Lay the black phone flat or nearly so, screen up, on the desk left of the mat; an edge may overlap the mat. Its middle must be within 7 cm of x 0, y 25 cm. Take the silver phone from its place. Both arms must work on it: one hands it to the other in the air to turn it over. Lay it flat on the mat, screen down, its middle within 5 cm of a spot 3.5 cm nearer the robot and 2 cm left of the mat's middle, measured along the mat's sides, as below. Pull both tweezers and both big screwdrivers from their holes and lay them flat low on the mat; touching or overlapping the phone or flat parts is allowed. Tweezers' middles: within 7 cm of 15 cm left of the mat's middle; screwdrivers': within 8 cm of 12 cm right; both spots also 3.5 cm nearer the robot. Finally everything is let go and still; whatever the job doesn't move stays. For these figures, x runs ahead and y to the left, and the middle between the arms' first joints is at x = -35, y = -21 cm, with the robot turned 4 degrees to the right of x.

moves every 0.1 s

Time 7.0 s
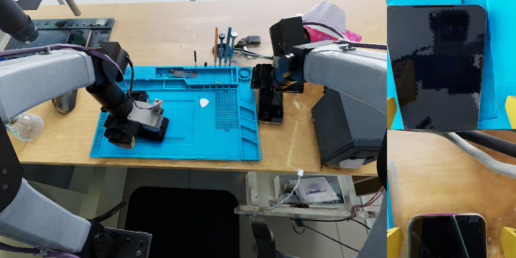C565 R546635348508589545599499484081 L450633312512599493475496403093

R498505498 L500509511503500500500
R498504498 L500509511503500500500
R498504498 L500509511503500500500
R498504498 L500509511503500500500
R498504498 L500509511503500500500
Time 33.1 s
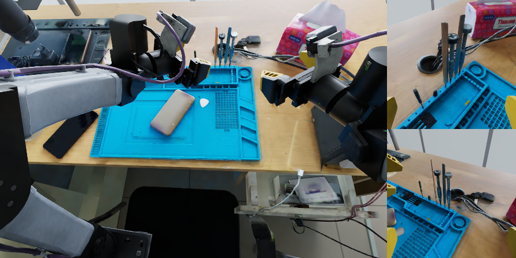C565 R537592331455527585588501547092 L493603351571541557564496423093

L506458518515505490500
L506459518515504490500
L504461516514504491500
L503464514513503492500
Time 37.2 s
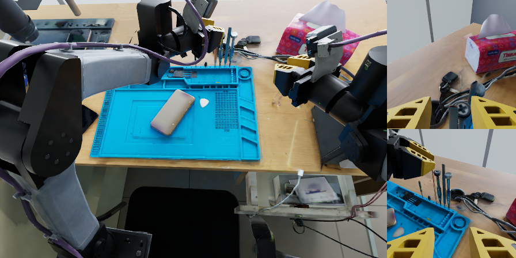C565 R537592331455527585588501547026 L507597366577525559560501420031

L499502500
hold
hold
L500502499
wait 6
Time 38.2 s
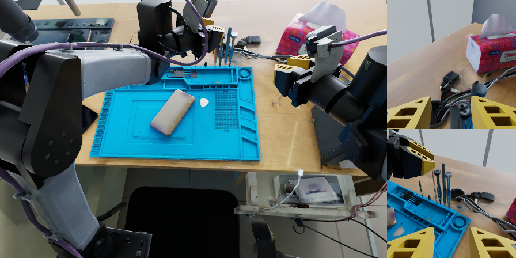C565 R537592331455527585588501547026 L507597366576525559561501421031

L500501499499501500470
L500501499499500500470
L499501500500500500488
L499501500500500500494
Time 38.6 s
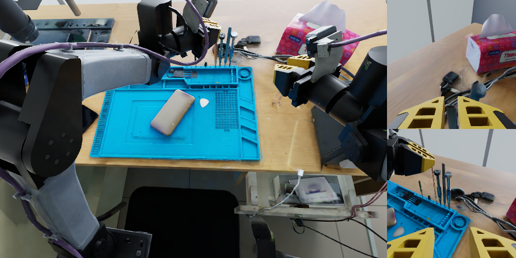C565 R537592331455527585588501547026 L507597366576525559561501421007

L499498500500500500494
L499495500500500500494
L499487500
L499479500
L498470499
L498462498500500500494
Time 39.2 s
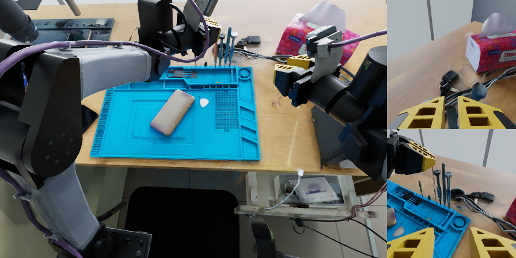C565 R537592331455527585588501547026 L507597367576527559561499421007

L490461492496498503494
L482460486493496505494
L472468481489494508494
L466477480486492510494
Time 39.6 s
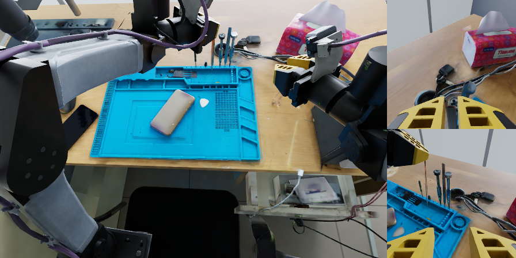C565 R537592331455527585588501547026 L506592364574536556562494422007

L459492481483490512494
L454503482481489514494
L452507481481490514494
L453507480481491514494
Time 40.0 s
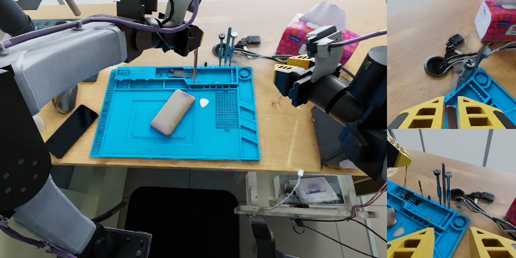C565 R537592331455527585588501547026 L493598360562558553572486432007

L453504479482491514494
L454501478482492514494
L455501477482492514495
L455504476482492514495
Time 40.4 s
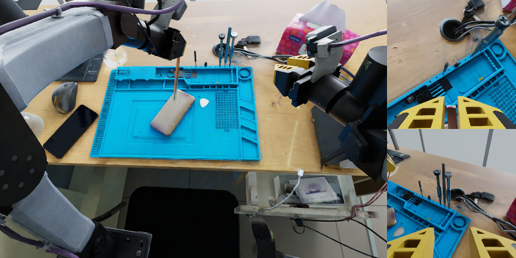C565 R537592331455527585588501547026 L482603356549575544580483442007

L454509475481492514495
L454514474479492515495
L454517474478492515495
L455522474477493515495
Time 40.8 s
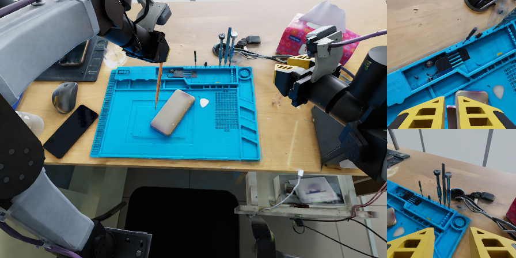C565 R537592331455527585588501547026 L470606352535587535587484453007

L455528472475493514495
L455528471474493514495
L456526472474493514495
L458524472475492515495
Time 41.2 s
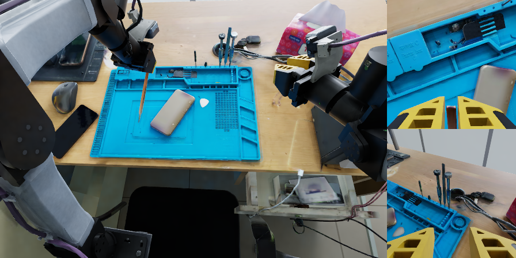C565 R537592331455527585588501547026 L458615349522596518592486464007

L460524471474492515495
L461524469473492515495
L461524469472491514495
L461523468472490514495
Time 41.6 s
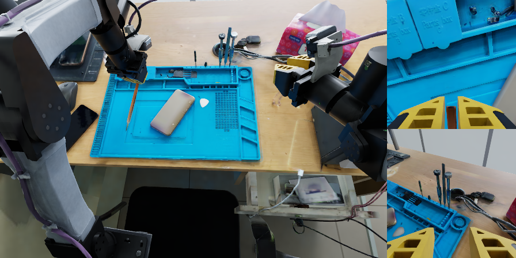C565 R537592331455527585588501547026 L449624346509600499596491473007

L466521469474491513495
L470520469477492512495
L478517472482494509495
L483515476486496506495
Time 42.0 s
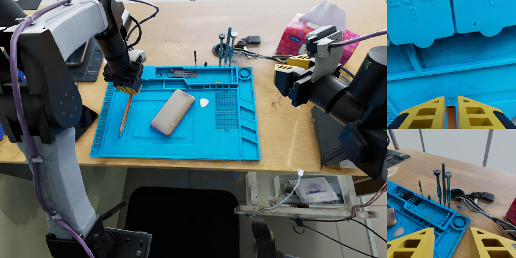C565 R537592331455527585588501547026 L443632342500599484598496481007

L487510480489497504495
L490508481490498503495
L491507482491498503495
L492506482492498502495
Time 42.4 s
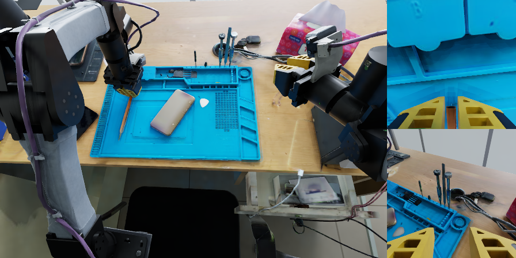C565 R537592331455527585588501547026 L442634342499598482598498482007

L492504482492499502495
L492504482492499502495
L492504483492499502524
L492504483492499502524
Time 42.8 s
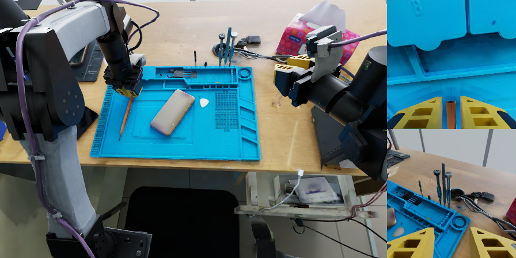C565 R537592331455527585588501547026 L442634342499598482598498482020

L492504483492499502518
L493503483492499502500
L495502485493499501500
L498500489495500501500
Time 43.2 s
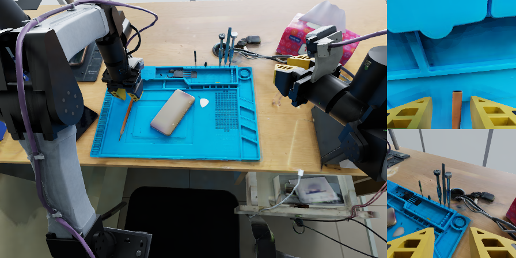C565 R537592331455527585588501547026 L440636340498598478598498483029

L500493492497500500500
L500488493
L508478495502500499500
L515468497507501498500
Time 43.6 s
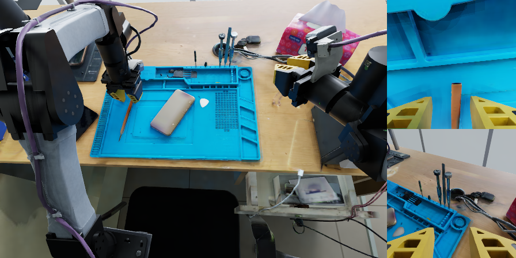C565 R537592331455527585588501547026 L440635337498597475599498483029

L528464507518502495500
L539458514527502493500
L549455525536503491500
L554457534540503489500
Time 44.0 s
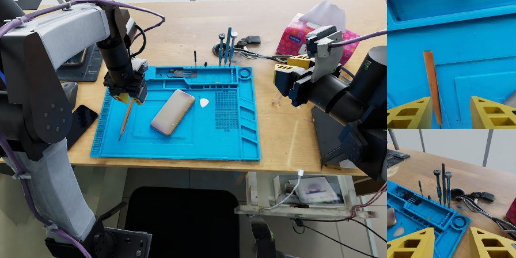C565 R537592331455527585588501547026 L447629333498599486598500481029

L555461538541503488500
L555462540541503487500
L557460540542503486500
L558456541543503485500
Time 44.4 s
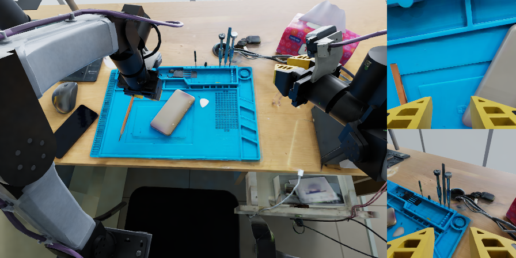C565 R537592331455527585588501547026 L459625334502599511597500477029

L545458539536502486500
L545454541537502486500
L547452540538502486500
L554449537541503486500
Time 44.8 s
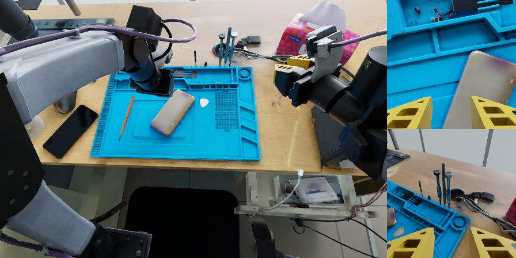C565 R537592331455527585588501547026 L469622337509595530597498475029

L547449535536504488500
L545444538538503487500
L545441539540502486500
L537445533535501488500
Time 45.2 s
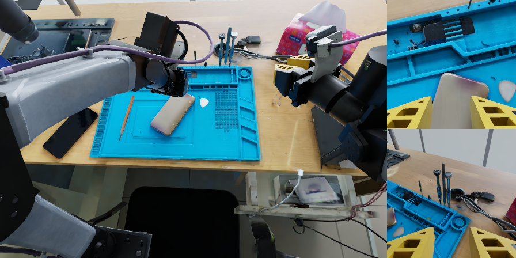C565 R537592331455527585588501547026 L478620340515587547596499471029

L545439532537502486500
L535440531532501487500
L540436531536502486500
L533439528532502487500
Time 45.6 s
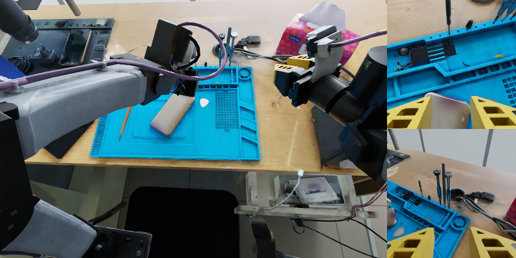C565 R537592331455527585588501547026 L486618343519578559595501470029

L541435527536502486500
L534436525531502486500
L540432525535502485500
L532436523530502486500
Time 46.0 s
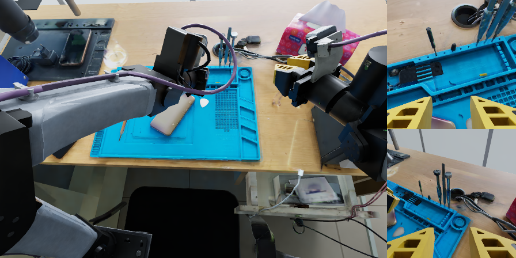C565 R537592331455527585588501547026 L492614345522568570595502468029

L535436522532502486500
L534438521530502486500
L535439519530502487500
L534443518529503487500
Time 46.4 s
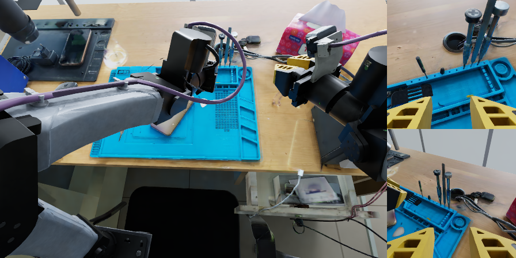C565 R537592331455527585588501547026 L498608347526555579594502467029

L532449516527503488500
L528454514525503490500
L526455512523502490500
L523454511522502490500
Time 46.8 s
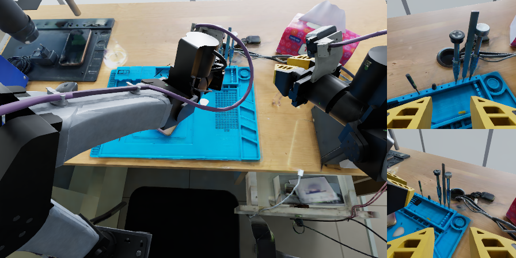C565 R537592331455527585588501547026 L503606349528547584594503467029

L522454511521502490500
L522455510520503491500
L523456509520503491500
L521457507519503491500
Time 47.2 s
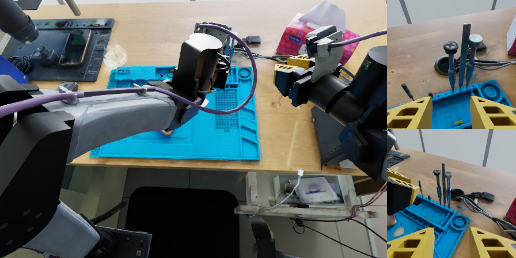C565 R537592331455527585588501547026 L505604350529541586594504466029

L519457507518503491500
L516457506516502491500
L515459505515502491500
L514461505515502492500
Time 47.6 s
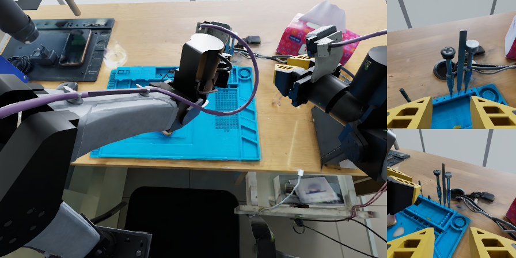C565 R537592331455527585588501547026 L506603351530539587594504466029

L515461505514502492500
L513463505513502492500
L510467505512501492500
L506470506510501493500
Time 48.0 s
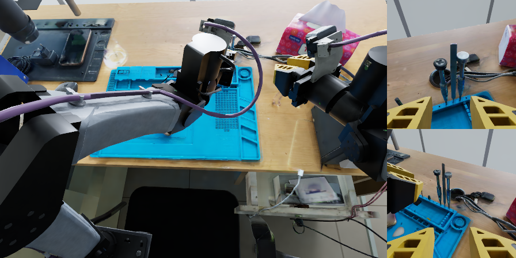C565 R537592331455527585588501547026 L508600351532533589593504465029

L504474505508500494500
L503480504506500495500
L502484503504500496500
L502487502503500497500
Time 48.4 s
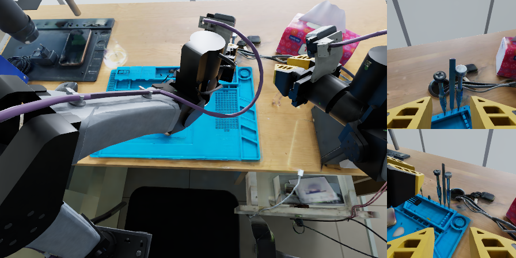C565 R537592331455527585588501547026 L509596351533528590594502465029

L501491501
L501492501
L500494500
L500495500
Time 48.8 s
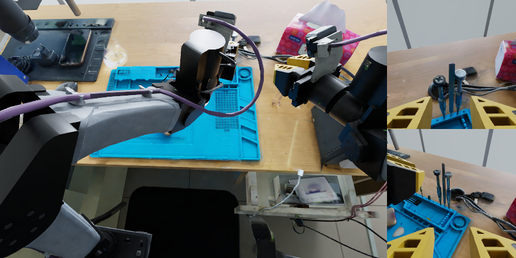C565 R537592331455527585588501547026 L509595352534526590594502465029

L500496500
L500496500
L500497499
L499498499
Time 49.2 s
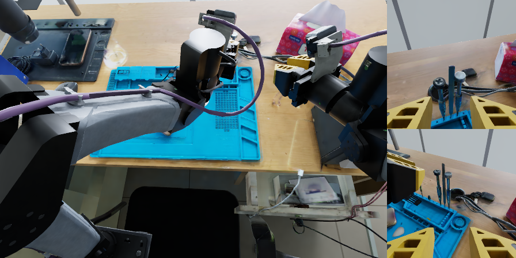C565 R537592331455527585588501547026 L510594352534526591594501465029

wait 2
L500503499
L500504499
L500504499
L500503499
L501505504
L503507509
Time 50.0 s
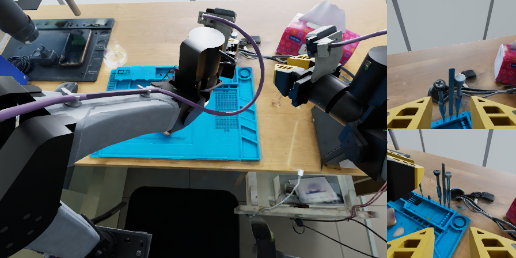C565 R537592331455527585588501547026 L510593352534525591594501465029

L507509519
L510512526
L511522526497501503500
L507532523495501504500
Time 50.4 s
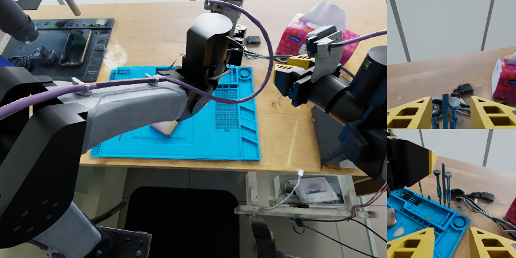C565 R537592331455527585588501547026 L514588357534520592594499465029

L503533521494500504500
L502531519494501504500
L503529516495501504500
L503530514494502504500
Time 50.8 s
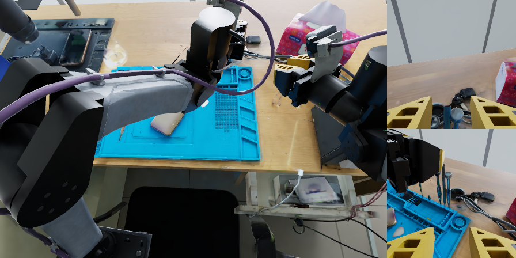C565 R537592331455527585588501547026 L515589362533519592594499466029

L503532512494502505500
L502533512494502505500
L502533513494502505500
L501533512494502505500
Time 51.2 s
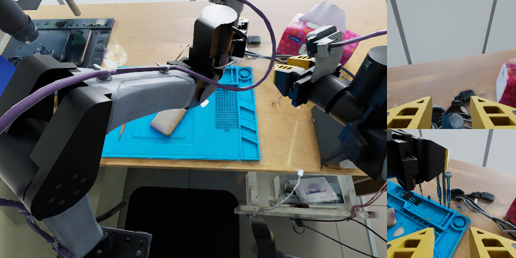C565 R537592331455527585588501547026 L516589364533519592594499466029

L501532510494502505500
L500531507494502505500
L500531506494502505500
L500531506494502505500
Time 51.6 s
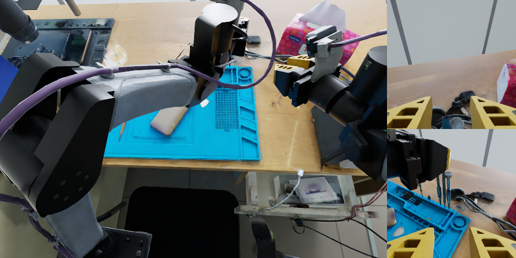C565 R537592331455527585588501547026 L516590365534520592594499466029

L500531505494502505500
L499528504494502504500
L499518501496501503500
L500506500
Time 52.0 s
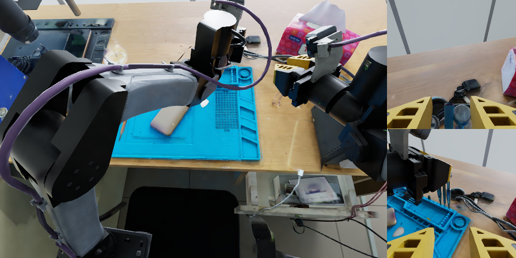C565 R537592331455527585588501547026 L516598366534526590594501465029

hold
hold
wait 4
L500498500501500500471
L500498500501500500471
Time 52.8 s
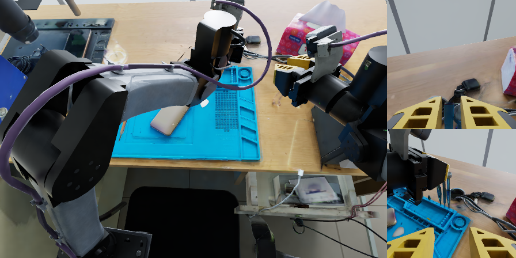C565 R537592331455527585588501547026 L516598366534526590593502464009

L500498500501500500489
L501498500501500499494
L501495500501500499494
L501492500501500499494
L501484500
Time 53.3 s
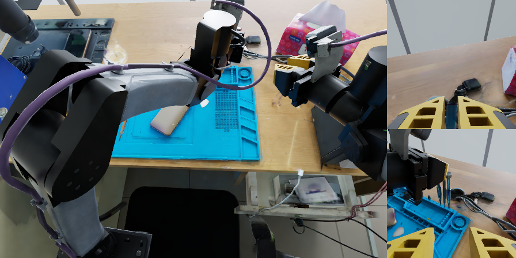C565 R537592331455527585588501547026 L515598366534527590593502464007

L501475500
L500467499500500499495
L500459497
L495457488496499499495
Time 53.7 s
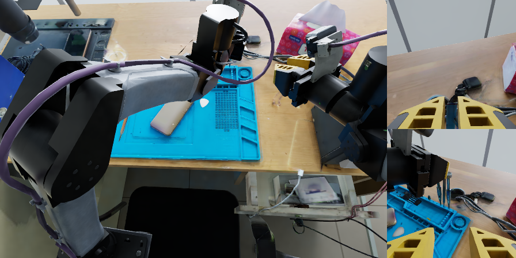C565 R537592331455527585588501547026 L516597367533531589593503464007

L490458479492498500495
L479468475486498501495
L472483474481497502495
L465502475477497503495
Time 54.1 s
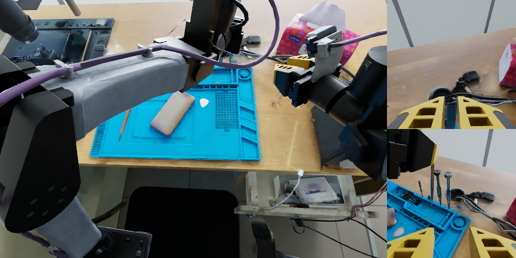C565 R537592331455527585588501547026 L512590362531541585594502465007

L460514477474496504495
L455518478473496505495
L455515477474496504495
L457511475475497504495
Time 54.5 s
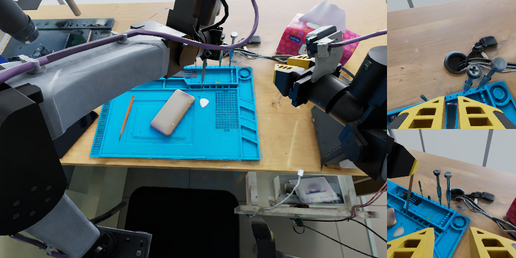C565 R537592331455527585588501547026 L499599358524564573595500469007

L459508473475497503495
L459507473476497503495
L459509472476497503495
R499503502 L459512471475498504495
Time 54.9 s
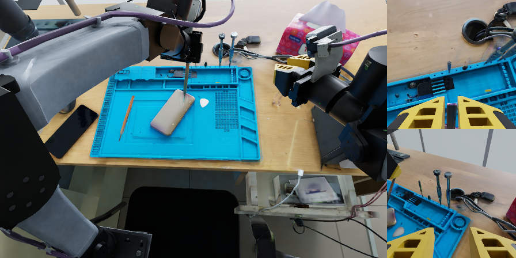C565 R537592331455527585588501547026 L487604354518580557596498473007

R497506505 L459514471474498504495
R492513513502500501500 L460518471474499505495
R487517520504499502500 L460526470472499506495
R484518526507499503500 L461534468470500507495
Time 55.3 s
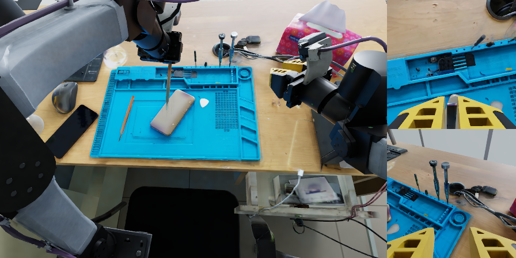C565 R536600334454530584588503547026 L475606351513590542597496477007

R480514528510499503500 L461536466468500507495
R479508530512499504500 L462535465468500507495
R480505531513499504500 L462532465468499507495
R481504530513499504500 L464531465468499507495
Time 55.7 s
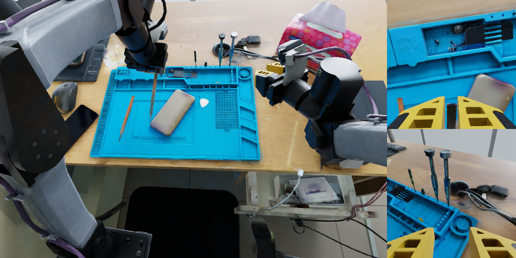C565 R531610343452526584587503549026 L464616348507598519598497480007

R482503527512500504500 L468528466469499506495
R484500520510500504500 L474523466472500505495
R486498516509500504500 L479518467475500505495
R488497514508500503500 L482514468477500504495
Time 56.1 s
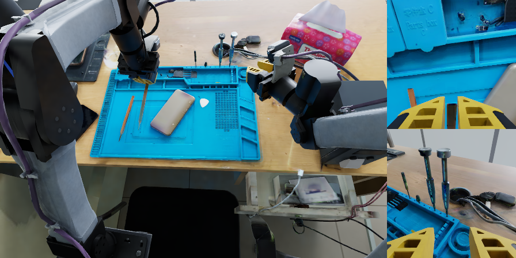C565 R527614349451520585587502549026 L456624346502600501598498482006

R489499512507500503500 L484512471479500504495
R489501509506500502500 L484511472480500504495
R490501507505500502500 L484509472482500503495
R491500506504500502500 L486506473483500503495
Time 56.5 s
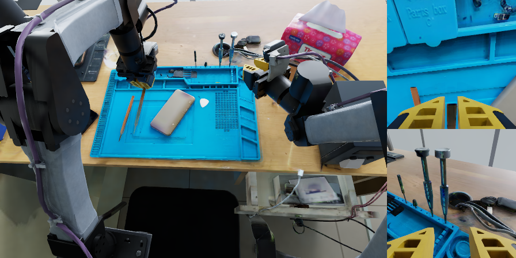C565 R526615352451516586587501549026 L454627344501600491598498482006

R492500506504500502500 L486505474484499503495
R492501506503500502500 L487506475484499504495
R491503505503499502500 L487507474484499504495
R491502503 L488505474485500504495
